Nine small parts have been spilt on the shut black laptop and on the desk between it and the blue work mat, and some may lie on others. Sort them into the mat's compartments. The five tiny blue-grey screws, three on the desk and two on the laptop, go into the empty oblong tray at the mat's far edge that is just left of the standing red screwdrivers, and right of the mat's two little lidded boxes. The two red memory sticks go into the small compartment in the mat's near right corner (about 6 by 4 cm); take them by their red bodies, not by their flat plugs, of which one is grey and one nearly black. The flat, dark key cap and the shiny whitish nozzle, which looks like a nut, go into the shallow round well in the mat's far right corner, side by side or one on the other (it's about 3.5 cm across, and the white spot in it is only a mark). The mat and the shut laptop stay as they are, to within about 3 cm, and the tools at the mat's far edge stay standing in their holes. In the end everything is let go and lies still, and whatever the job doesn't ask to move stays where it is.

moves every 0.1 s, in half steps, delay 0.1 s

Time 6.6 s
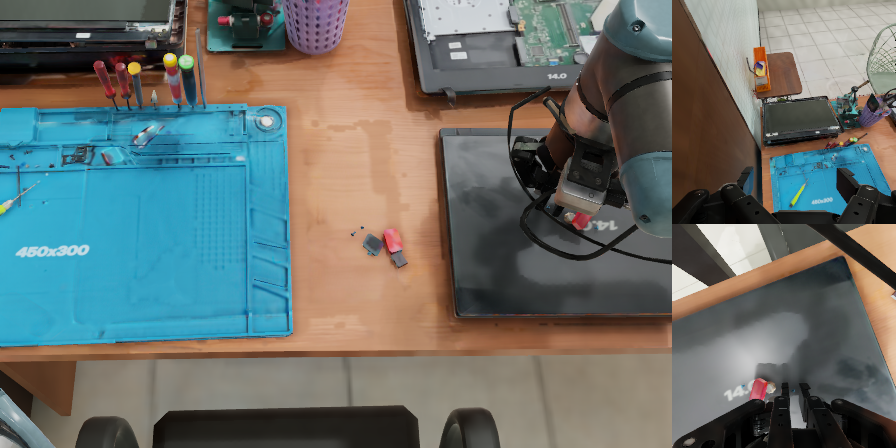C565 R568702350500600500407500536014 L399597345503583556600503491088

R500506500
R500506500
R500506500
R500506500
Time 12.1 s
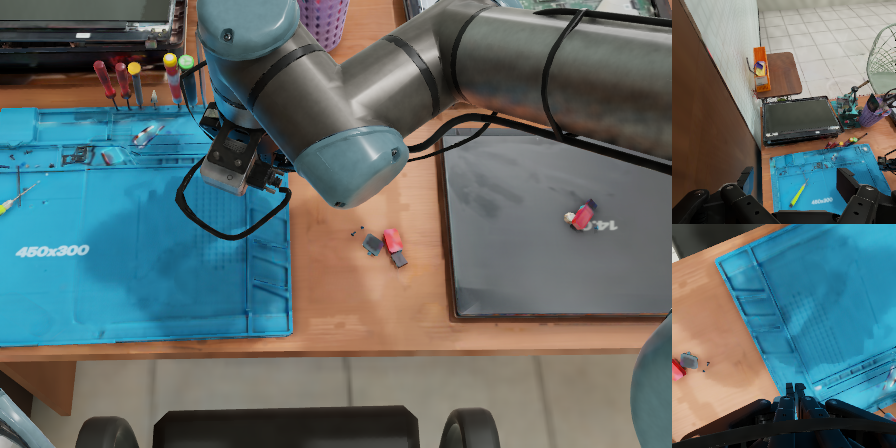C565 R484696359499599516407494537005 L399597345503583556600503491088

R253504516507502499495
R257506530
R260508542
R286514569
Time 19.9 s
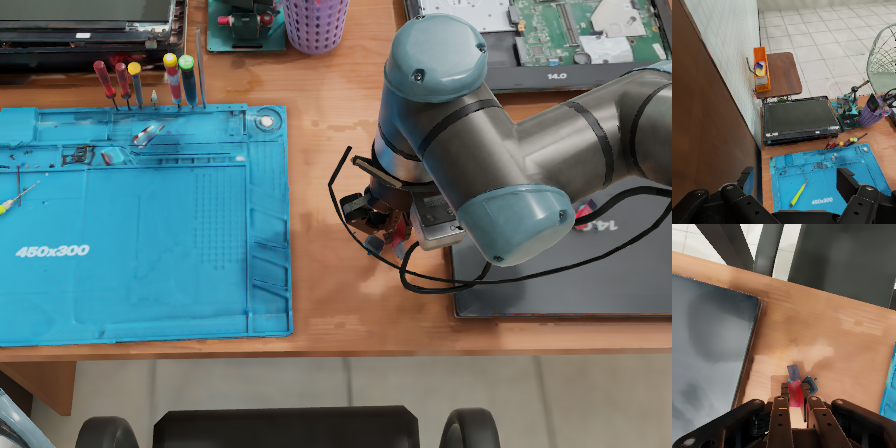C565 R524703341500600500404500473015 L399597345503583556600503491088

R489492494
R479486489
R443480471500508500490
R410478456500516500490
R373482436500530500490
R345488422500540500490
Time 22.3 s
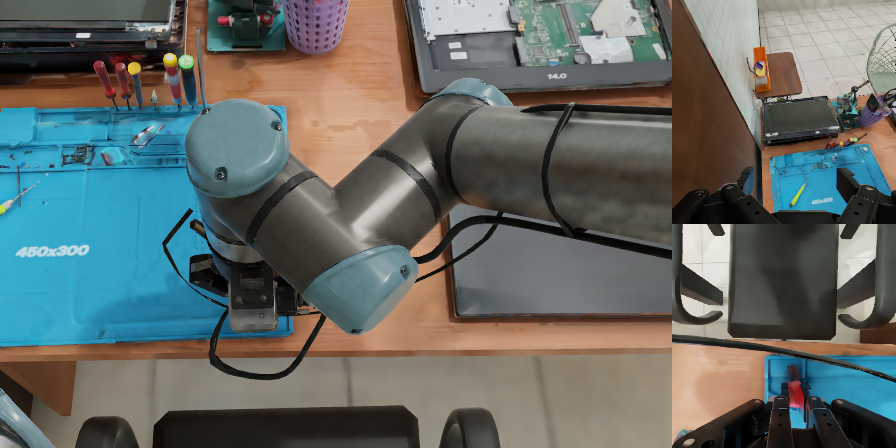C565 R487706323501600500400501495015 L399597345503583556600503491088

R500498500500500500510
R500496500500500500510
R500496500500500500510
R504480500501500503508
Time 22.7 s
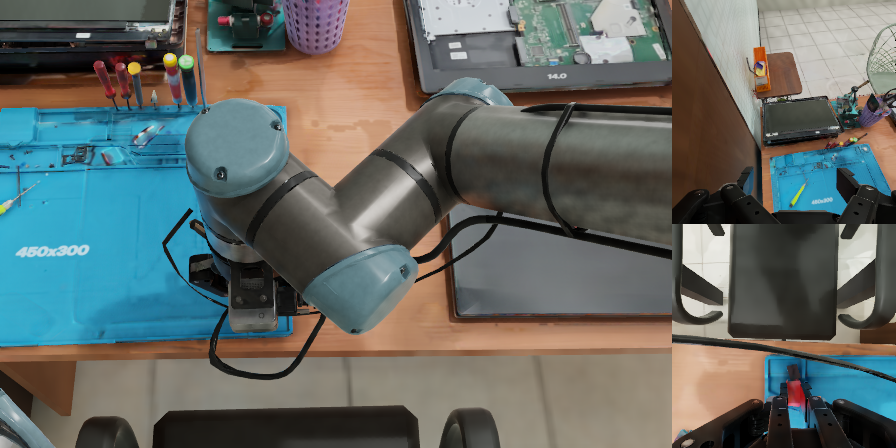C565 R487706323501600500400501495022 L399597345503583556600503491088

R508466502
R546448511
R585434519
R636444530503472499500
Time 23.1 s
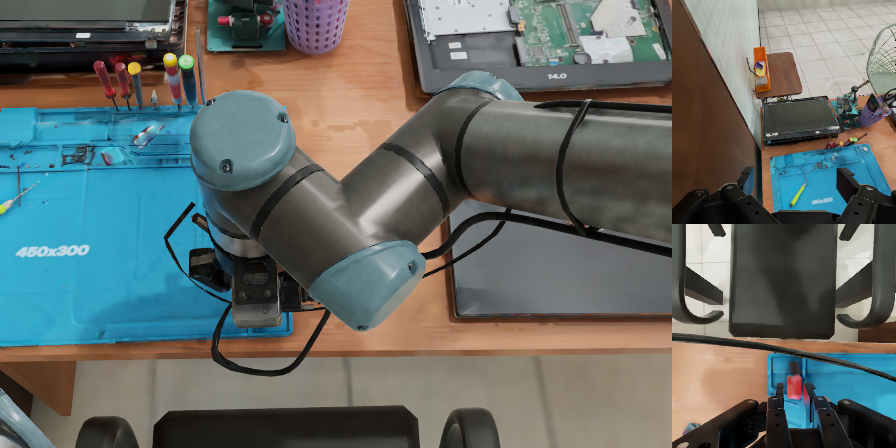C565 R488703323500600500400500495025 L399597345503583556600503491088

R674458538504444497500
R685476542507402495500
R688488541510368494500
R674496538512344490500
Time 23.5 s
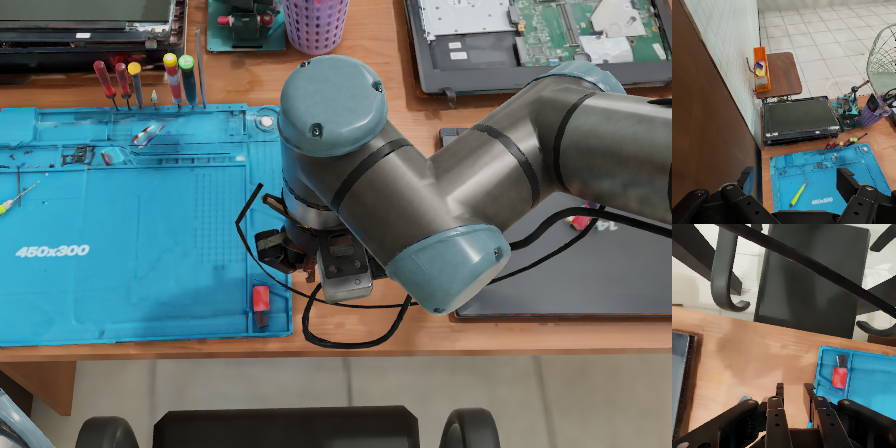C565 R506697328500600502403501475025 L399597345503583556600503491088

R661500536513328489500
R655502535515318485500
R653502534515306481500
R659502537515296476500
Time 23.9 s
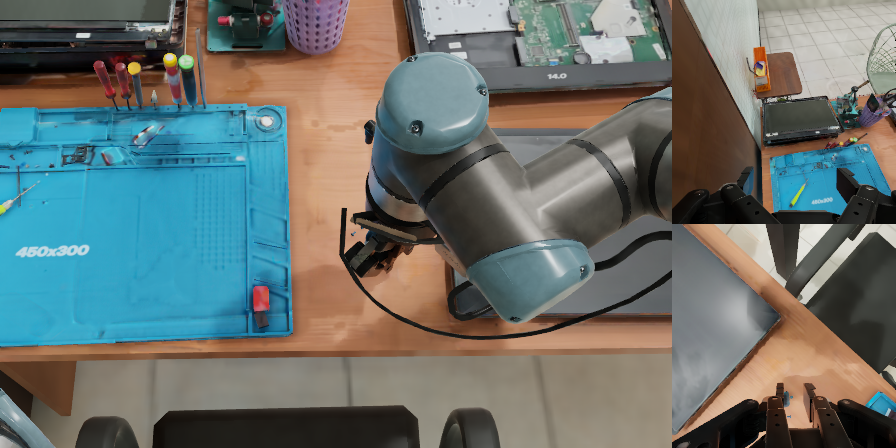C565 R524696332501600507432506427025 L399597345503583556600503491088

R665502538515286472500
R681502542515278467500
R692502543514274464500
R672502537513302466500
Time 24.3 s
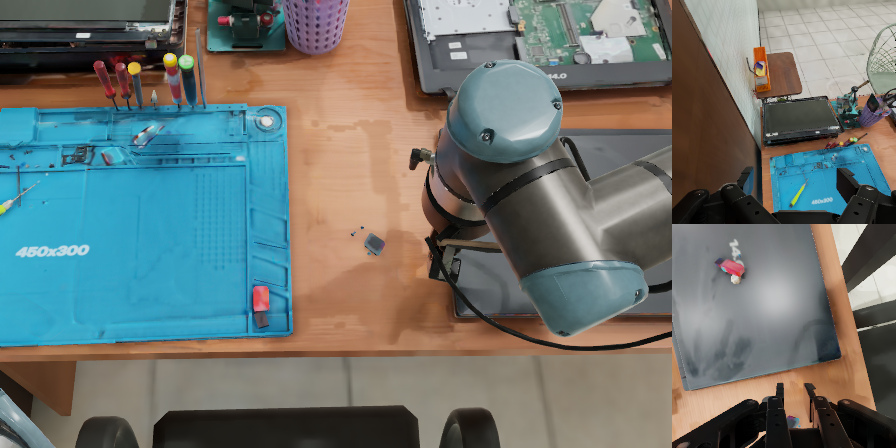C565 R537696335501599512484512402025 L399597345503583556600503491088

R693502541513314466500
R710502546511324465500
R709506545510356472500
R705508543507386477500
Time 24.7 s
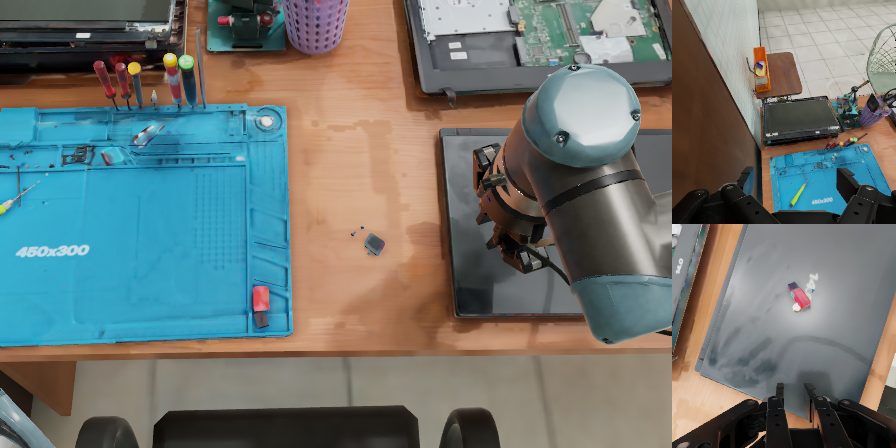C565 R551696339502599517538515409025 L399597345503583556600503491088

R677512536506414480500
R645516528505440487500
R601514518502462492500
R558510510500480496500
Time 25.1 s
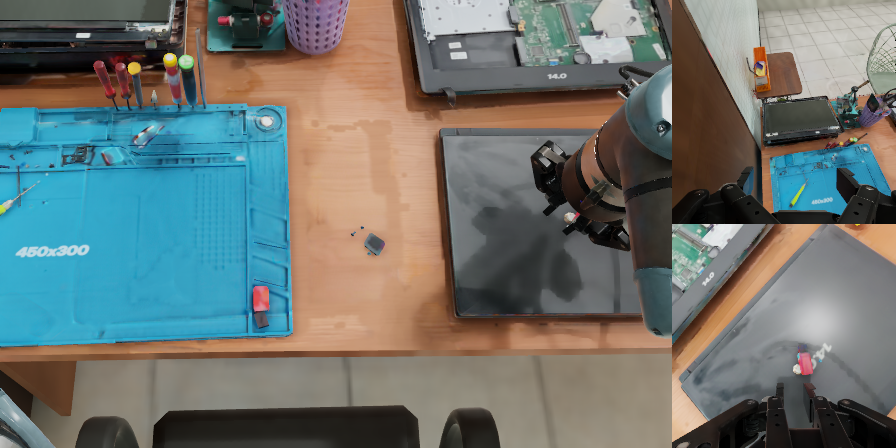C565 R571697344503598521570513430025 L399597345503583556600503491088

R529508504501490498500
R513504500
R507504499
R503502499
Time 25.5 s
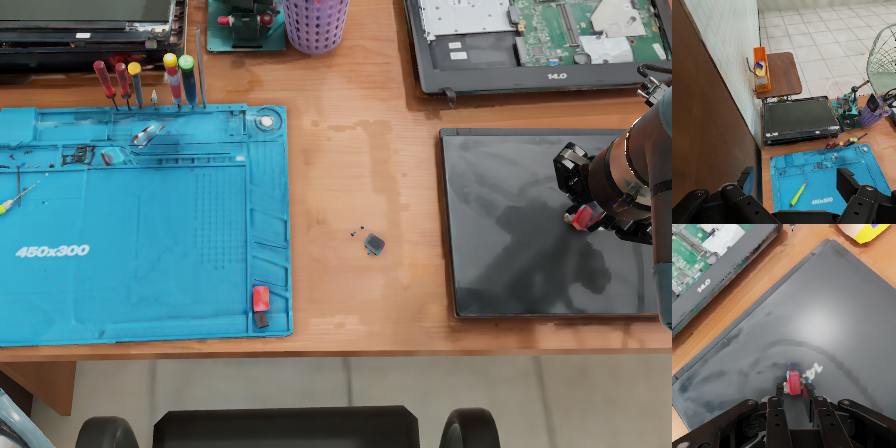C565 R576698345503598521574512434025 L399597345503583556600503491088

hold
hold
hold
hold
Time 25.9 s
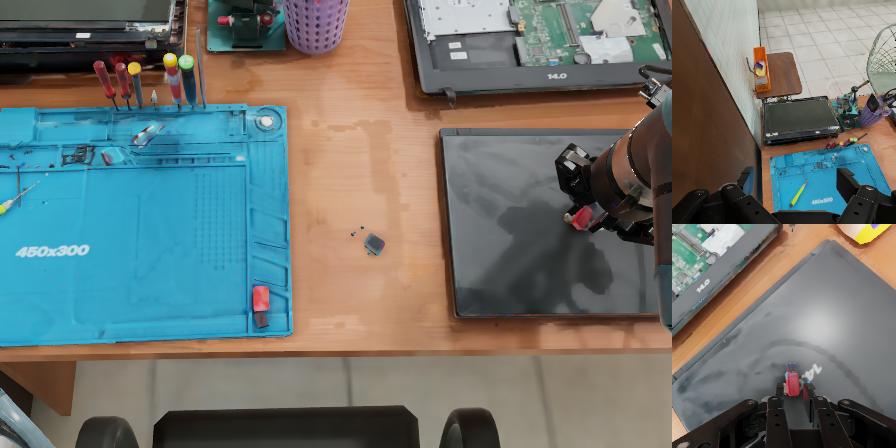C565 R577698345502598521575512435025 L399597345503583556600503491088

R500498500514498498500
R503496499530494498500
R504496497539492495500
R505496496541490494500
R505496496531492496500
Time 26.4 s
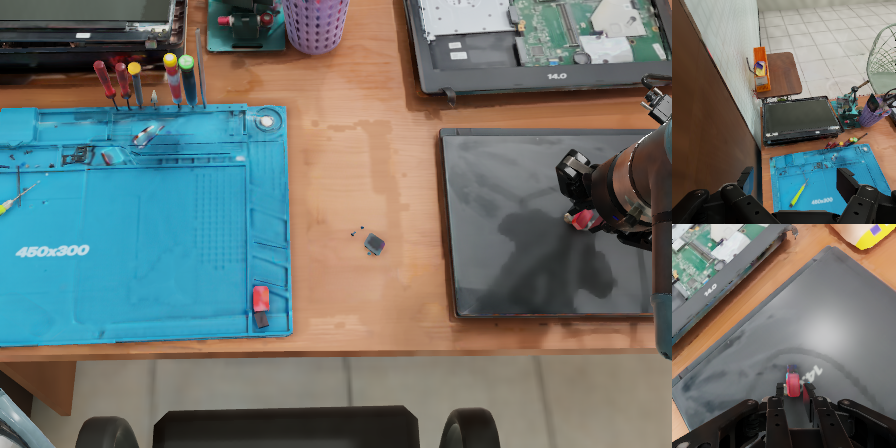C565 R577698345503595530576518438025 L399597345503583556600503491088

R502498496522494498500
R502498496512498499500
hold
hold
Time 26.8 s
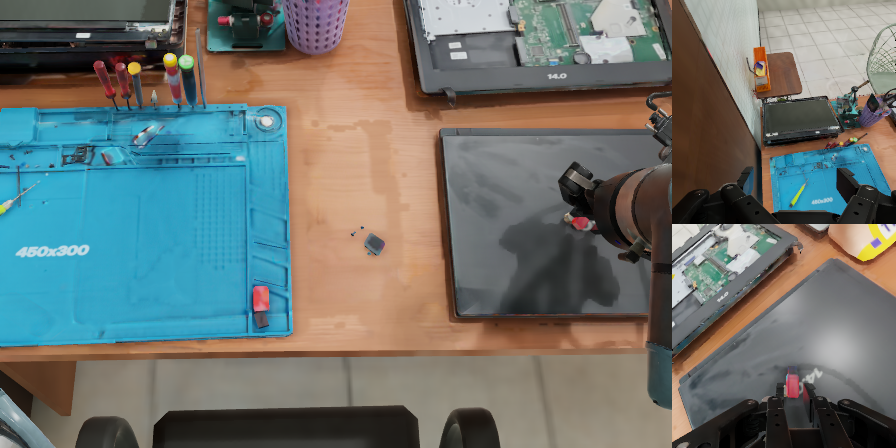C565 R577697344503591541578523442025 L399597345503583556600503491088

hold
hold
R503498506473496509500
R505496512449494516500
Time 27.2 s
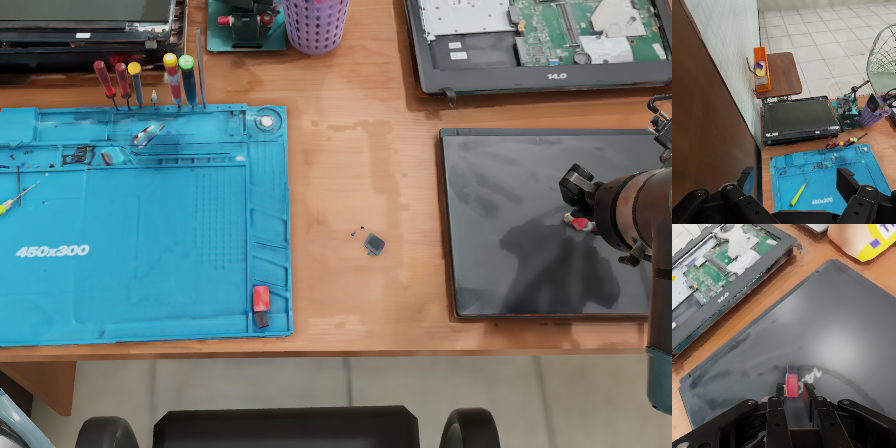C565 R577698344503591541578524442025 L399597345503583556600503491088

R507496517408490529500
R509494518378486540500
R507496517382488540500
R507496517392490539500
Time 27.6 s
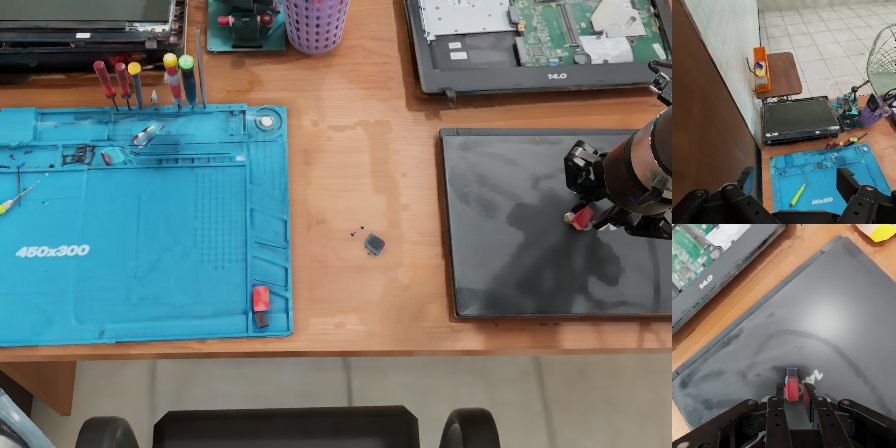C565 R578698346494599513578513439025 L399597345503583556600503491088

R505494512419492530500
R504494509449496521500
R502494505471498512500
R501496503486498506500
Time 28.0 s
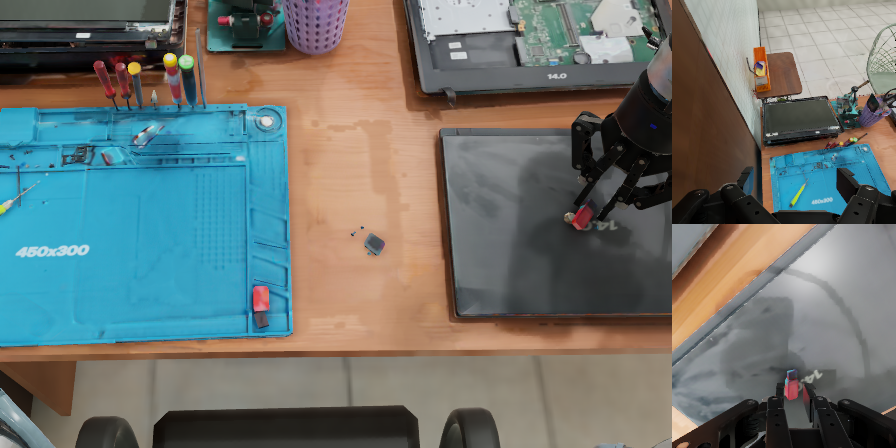C565 R579698347481595477579501439025 L399597345503583556600503491088

R499498502495498502500
hold
hold
hold
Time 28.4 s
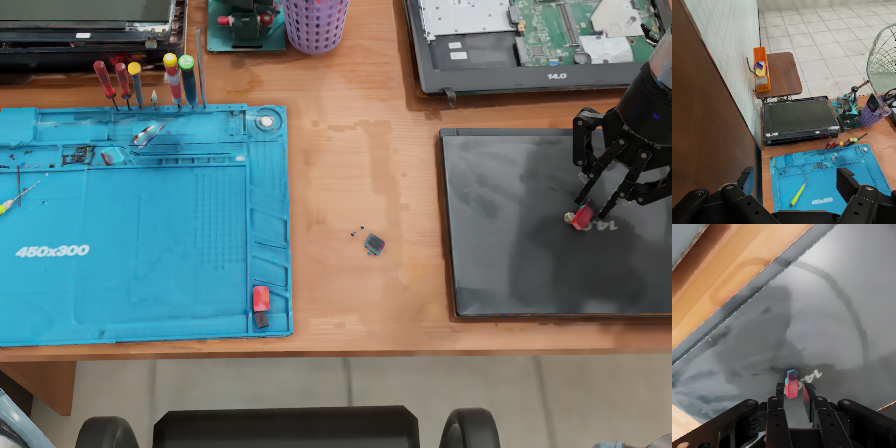C565 R579698348479594473580500440025 L399597345503583556600503491088

R497506496
R496512495
R493520492
R492526489
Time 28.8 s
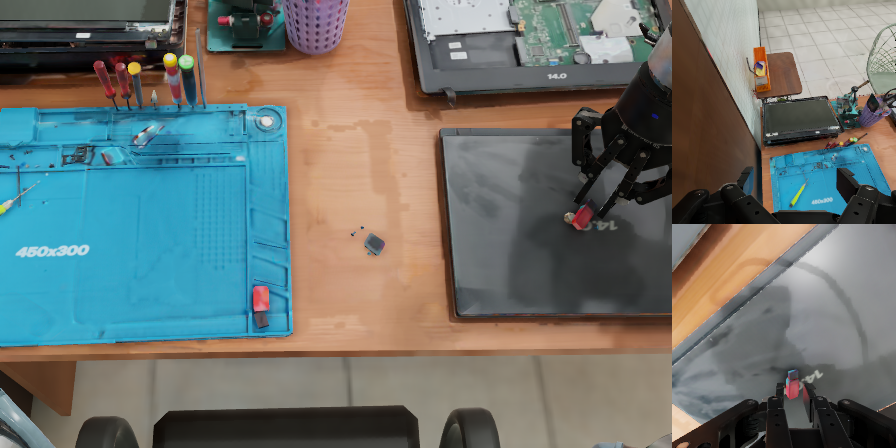C565 R578698348480594473580500440025 L399597345503583556600503491088

R494524490
R493522492
R497516494
R497510496
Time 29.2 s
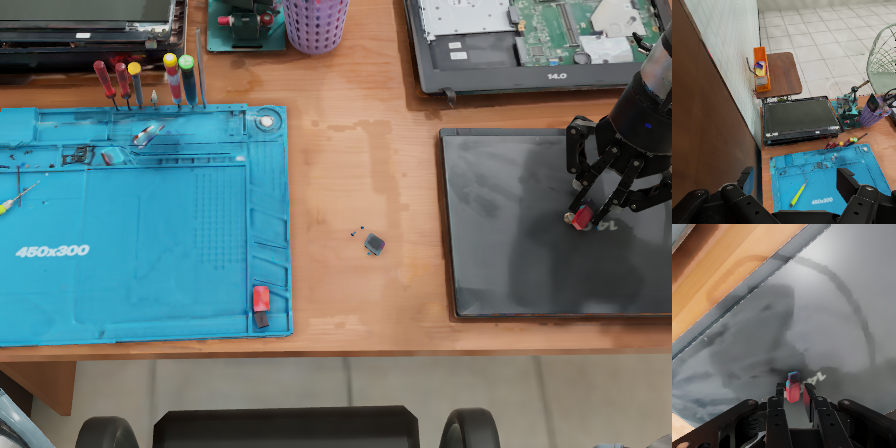C565 R578701347480594473580500440025 L399597345503583556600503491088

R497506496
R499504497
hold
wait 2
R499504497
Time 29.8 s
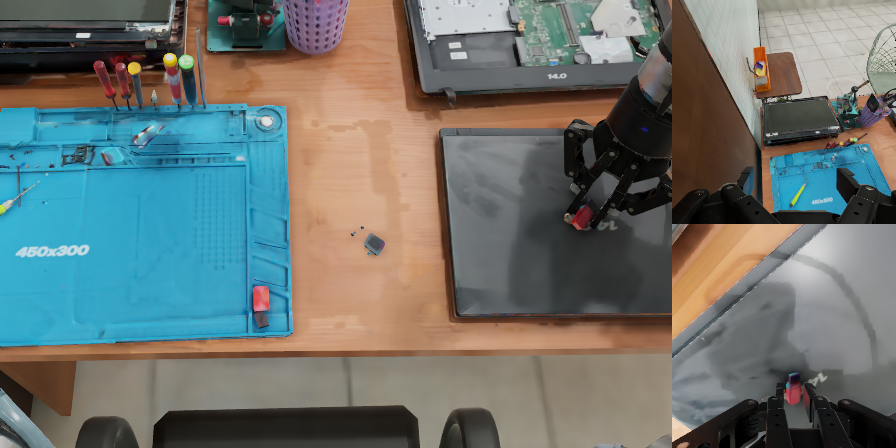C565 R577702347480594473580500440025 L399597345503583556600503491088

R500502500499500502475
R500502500500500500475
R500500500500500500475
hold
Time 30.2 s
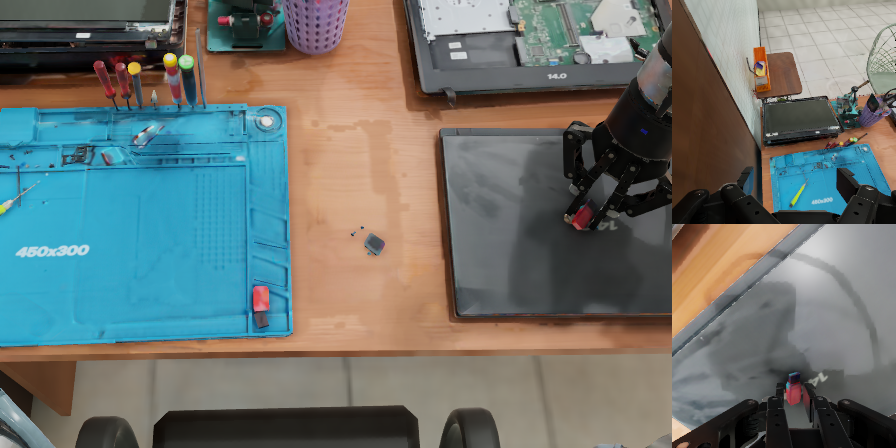C565 R577702346480594473580500440020 L399597345503583556600503491088

R502500501500500500485
R502500501500500500486
R502500501500500500485
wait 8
R500488500
R500478500
R500468500
R499460502
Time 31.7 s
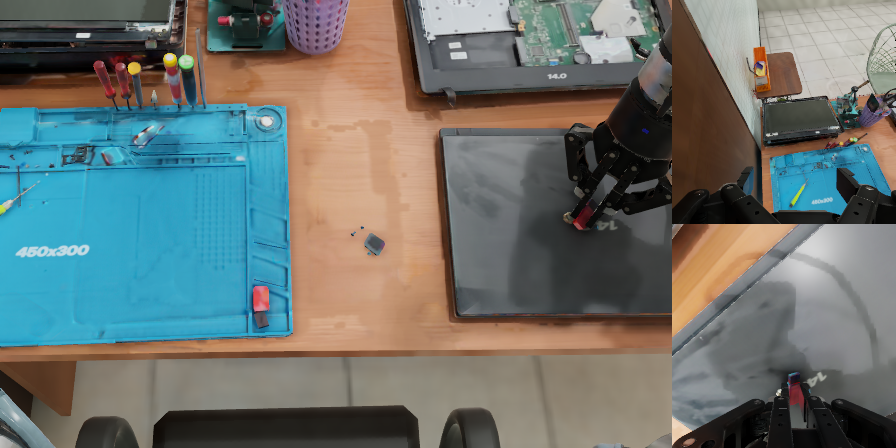C565 R578701346480594472580500440015 L399597345503583556600503491088

R499468502
R499476502
R499486502
R499492502
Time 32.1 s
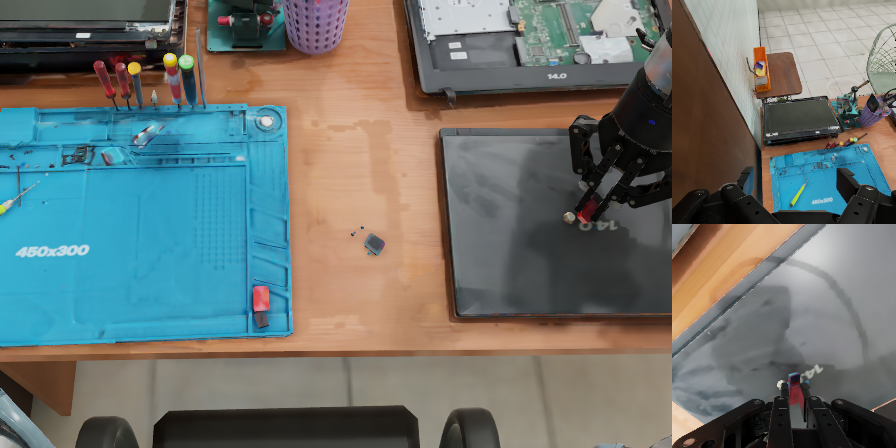C565 R578698346480594473580500440015 L399597345503583556600503491088

R499494502
R499496502
hold
hold
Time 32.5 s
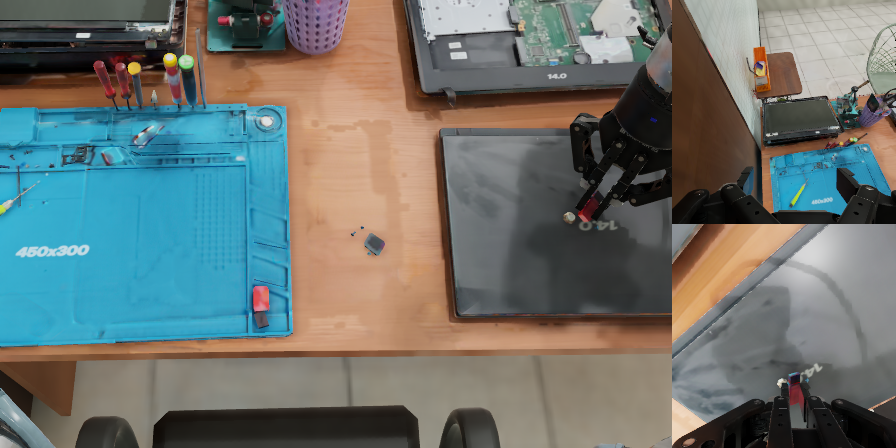C565 R578697346480594473580500440015 L399597345503583556600503491088

R482498495
R467496490
R423496476500526491490
R386496463500552482490
R363500456501594471490
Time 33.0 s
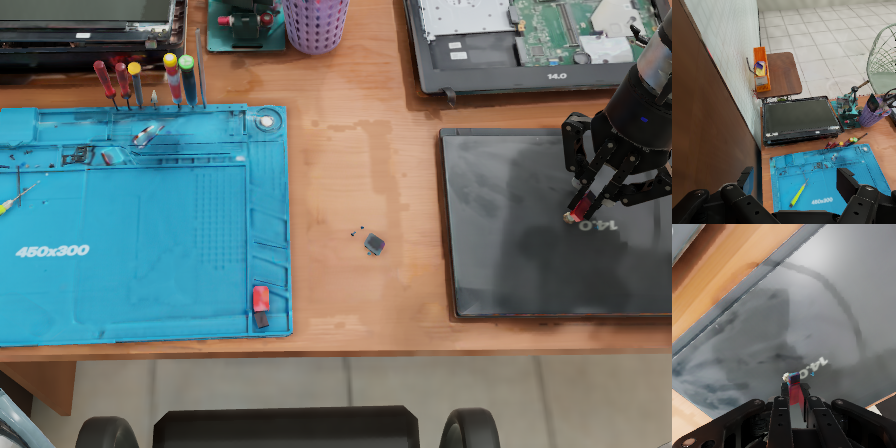C565 R573696346480594474578499438015 L399597345503583556600503491088

R358502453502622465490
R385504461502610470490
R390504464506628471490
R397504465508638471490
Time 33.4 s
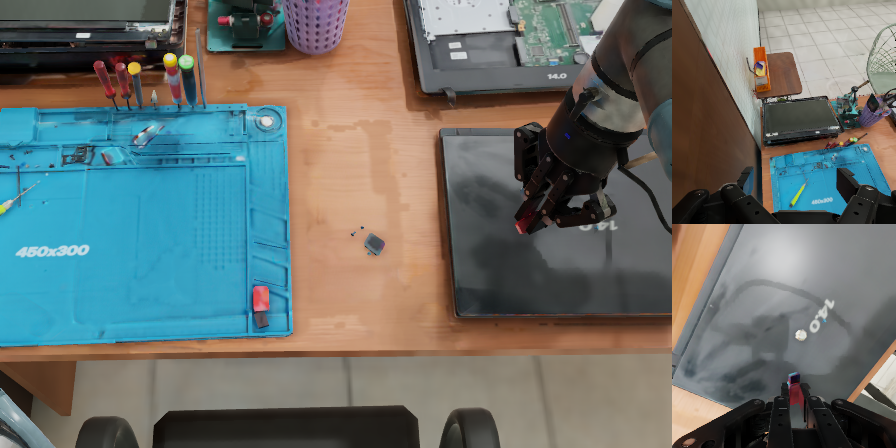C565 R558696341483597482547492412015 L399597345503583556600503491088

R418504471507618477490
R414504471510634480490
R412504470512642481490
R427504476511620488490
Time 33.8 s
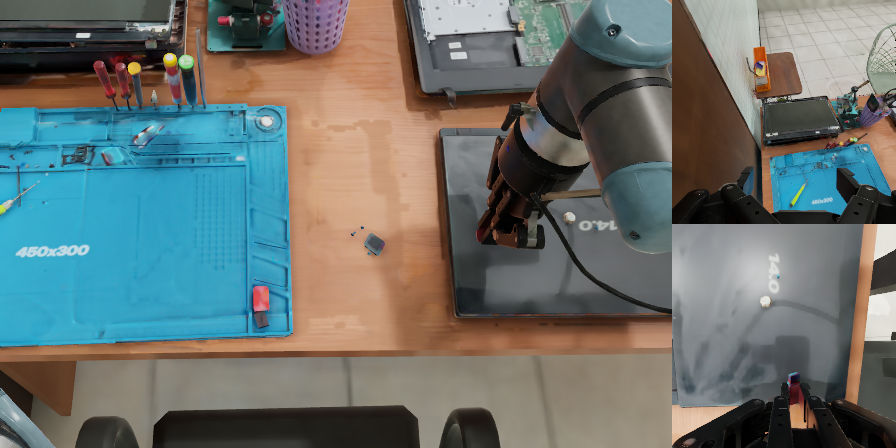C565 R547696338487599493497492400015 L399597345503583556600503491088

R417504473514634491490
R413504473516642495490
R425504475515620497490
R414506471517630502490
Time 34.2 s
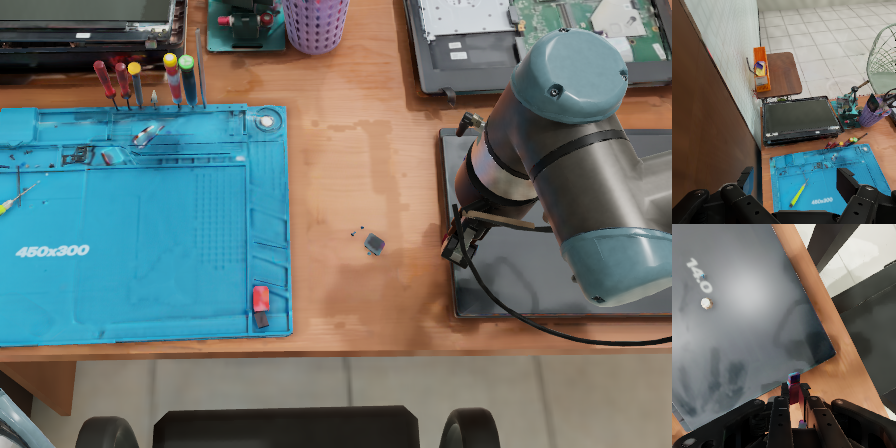C565 R538696335491599504447499415015 L399597345503583556600503491088

R429506477514604503490
R415506472517616507490
R431506476512592506490
R396504466515596510490
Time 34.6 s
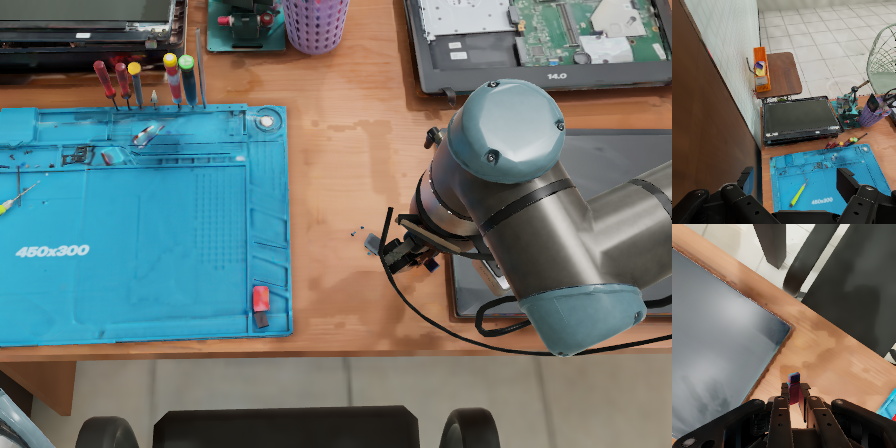C565 R529697332495599514414503449015 L399597345503583556600503491088

R360504457517598511490
R332510447515576510490
R312516441510554507490
R329532443507530504490
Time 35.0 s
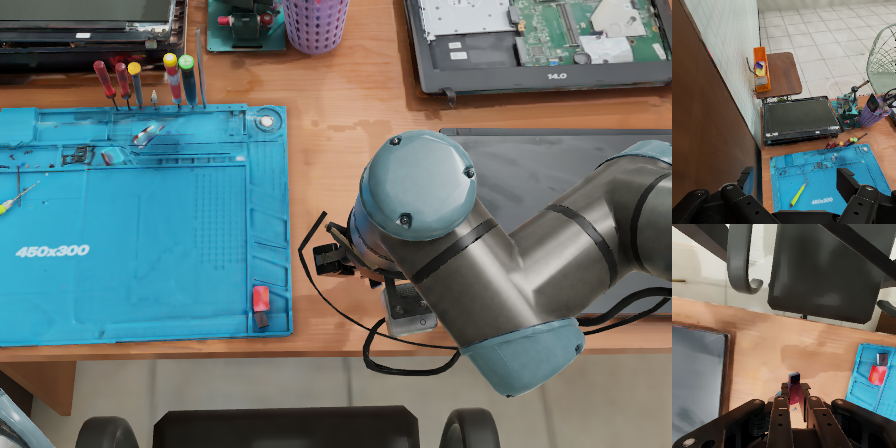C565 R514697328498598522401501485015 L399597345503583556600503491088

R350546450504516502490
R396552462502508501490
R431552476
R462540487
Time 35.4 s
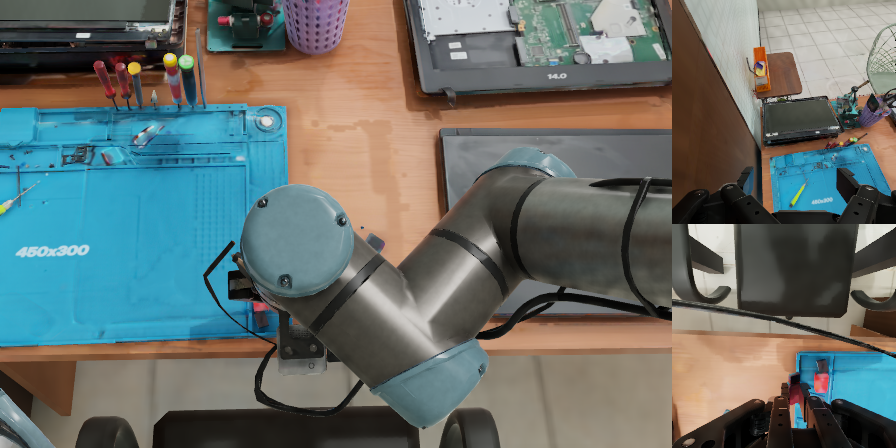C565 R495701322499597524400500495015 L399597345503583556600503491088

R481528493
R491516495
R496510498
R498506499
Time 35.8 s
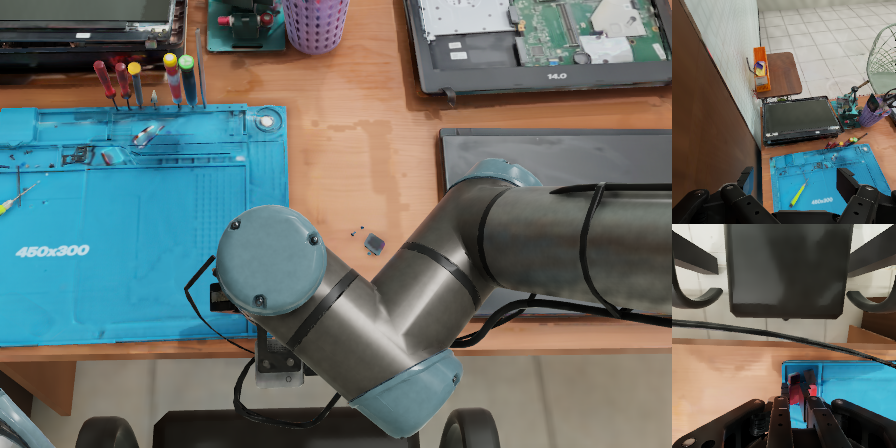C565 R492705321499597524400500496015 L399597345503583556600503491088

R500504500
hold
hold
hold
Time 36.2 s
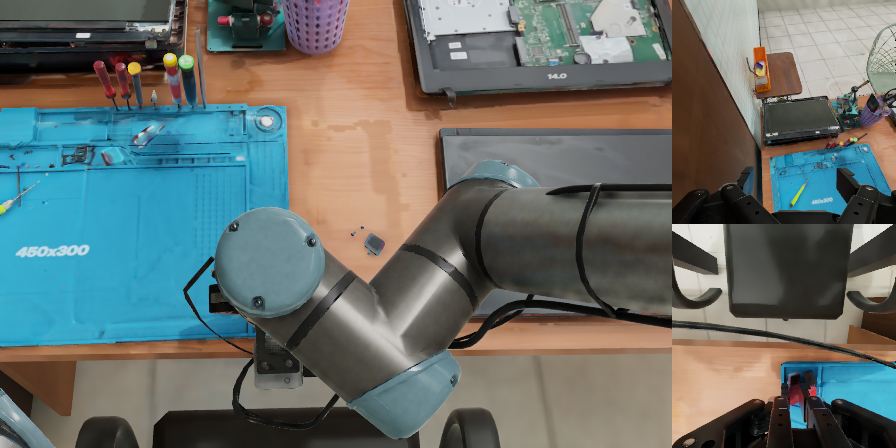C565 R492705320499597524400500496015 L399597345503583556600503491088

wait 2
R500500500500500500514
R500498500500500500508
R500498500500500500508
R500496500500500500508
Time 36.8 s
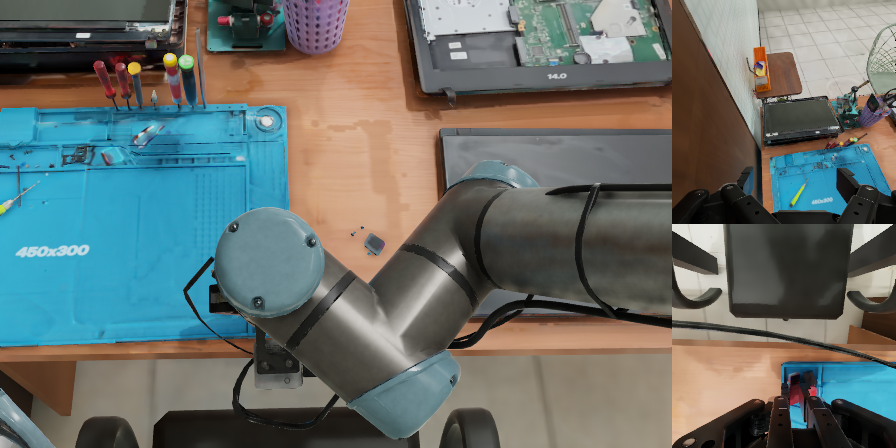C565 R492705321499597524400500496016 L399597345503583556600503491088

R504486505500500500505
R510474512
R527466534495522504500
R546464555493544510500
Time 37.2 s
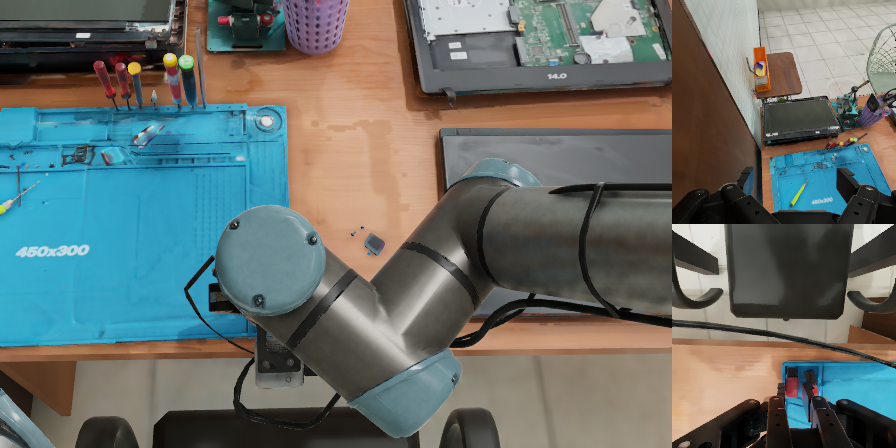C565 R492704321499597524400500496022 L399597345503583556600503491088

R554470566485584517492
R558478571479618523492
R555486567476642524492
R553492563475658523490
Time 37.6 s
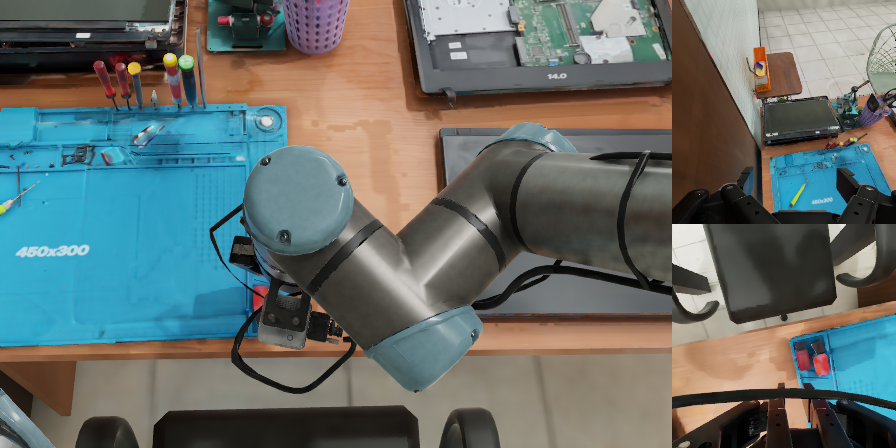C565 R498701328500598519403495525020 L399597345503583556600503491088

R554498562474668520500
R554504562472672515500
R555516564477650510500
R555530564478628507500
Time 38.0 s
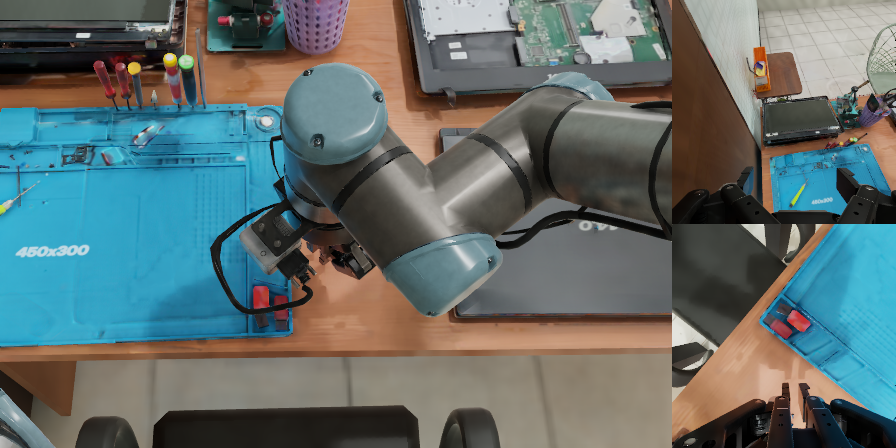C565 R505700335500600508441494581013 L399597345503583556600503491088

R543536552485588503500
R533538537490554502500
R519528524496530500500
R510518512497514501500
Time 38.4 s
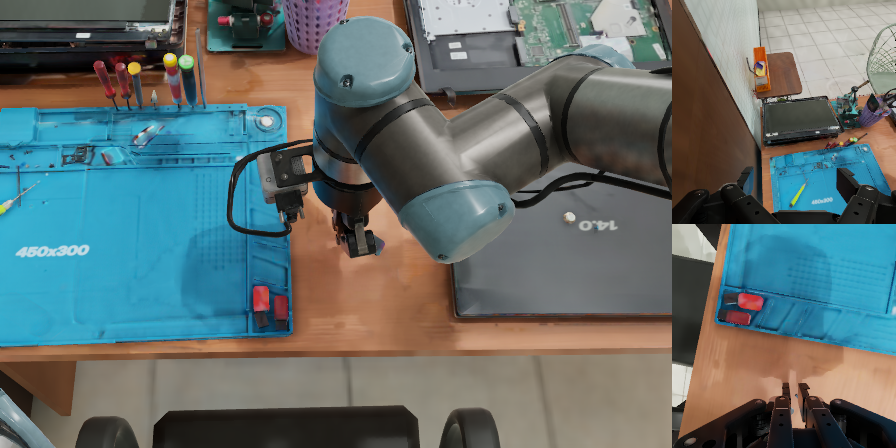C565 R510704342500600501480499598013 L399597345503583556600503491088

R505510507500508500500
R503506504
R502504501
hold
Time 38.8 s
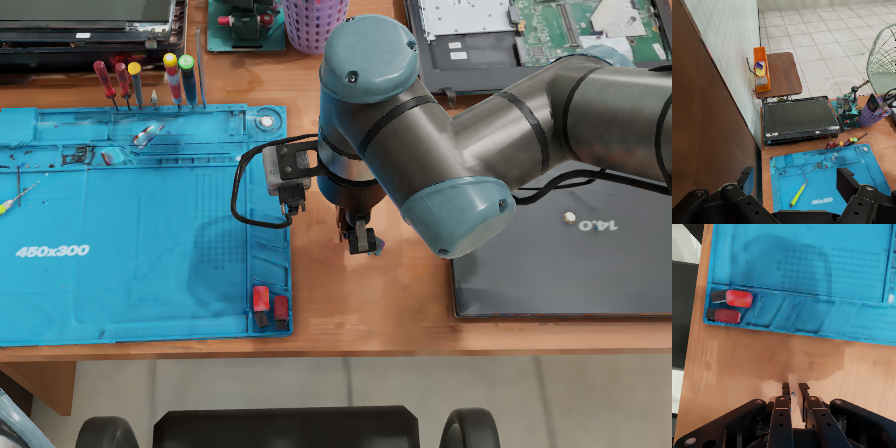C565 R511706343500600500484500599013 L399597345503583556600503491088

hold
hold
R499508502
R499514502
R499518502
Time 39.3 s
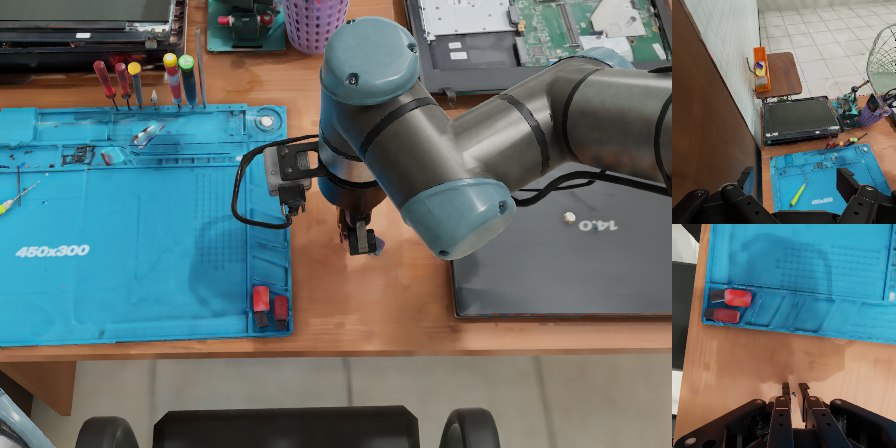C565 R511706343500600500485500599013 L399597345503583556600503491088

R499518502
R499514502
R499508502
R499504502
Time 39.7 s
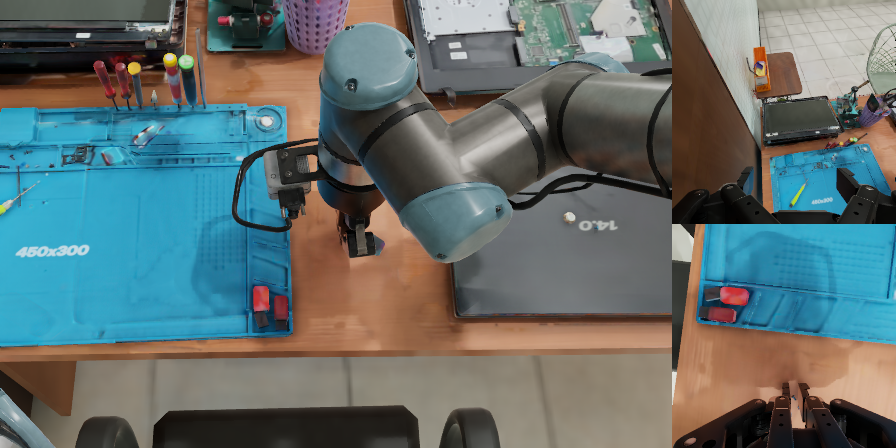C565 R511708343500600500485500599013 L399597345503583556600503491088

hold
hold
R500500500500498500488
R500500500500498500488
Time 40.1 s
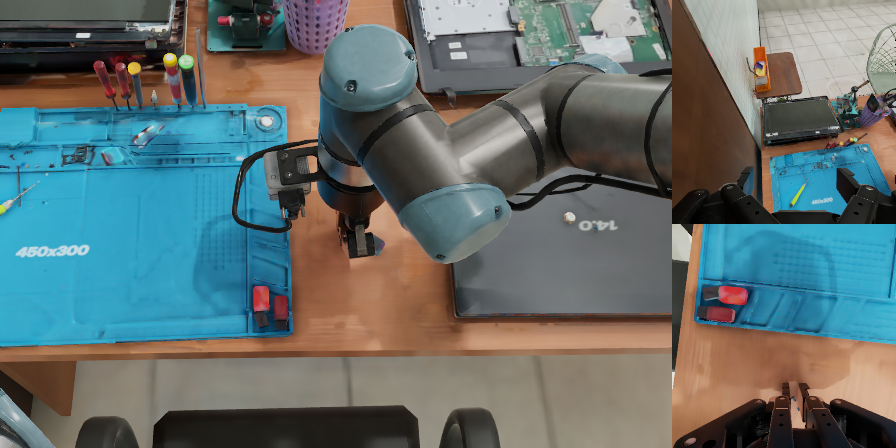C565 R511709343500600500485500599013 L399597345503583556600503491088

R500500500500498500488
hold
R500488500500500500495
R500478500500500500495
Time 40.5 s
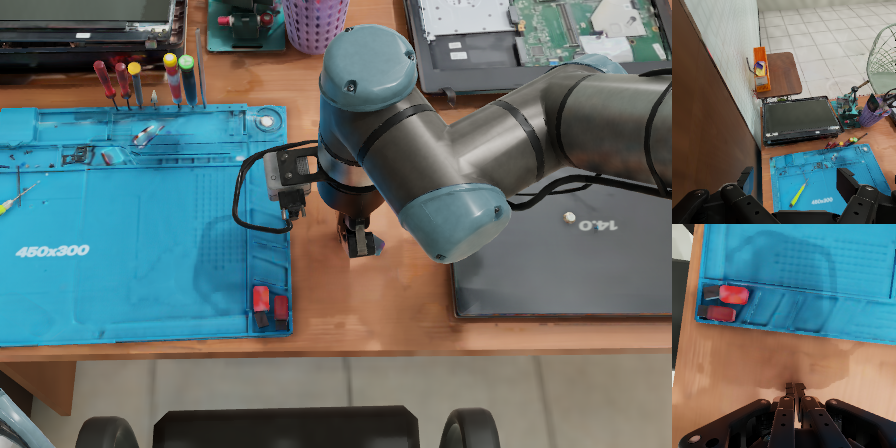C565 R511709343500600500484500599006 L399597345503583556600503491088

R500470500500500500495
R497460501
R497468501
R497476501
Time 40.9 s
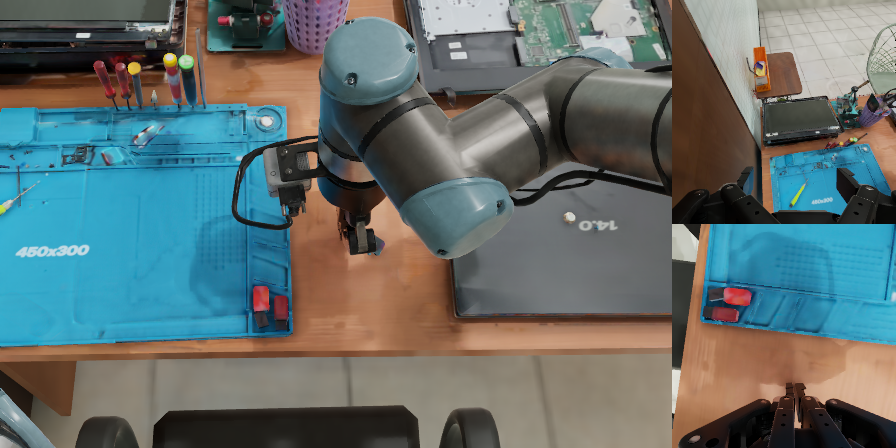C565 R511706343500600500484500599006 L399597345503583556600503491088

R500486500
R500492500
R500494500
hold
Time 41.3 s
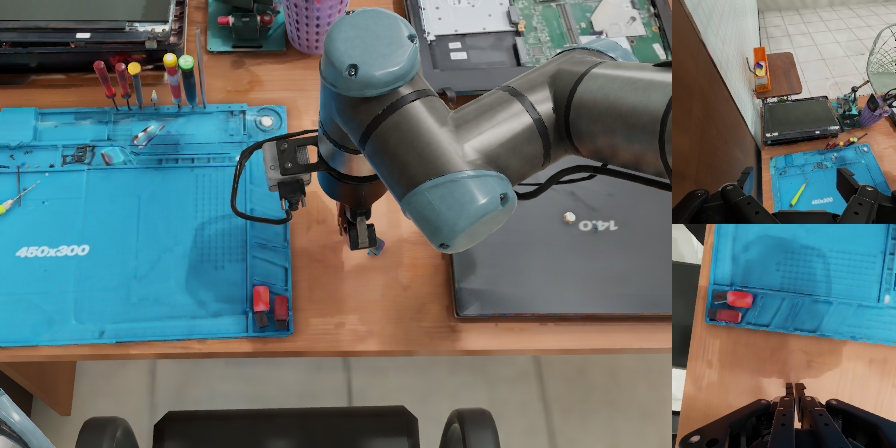C565 R511704343500600500484500599006 L399597345503583556600503491088

hold
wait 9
R487494503
R471486508
R425480519500490500495
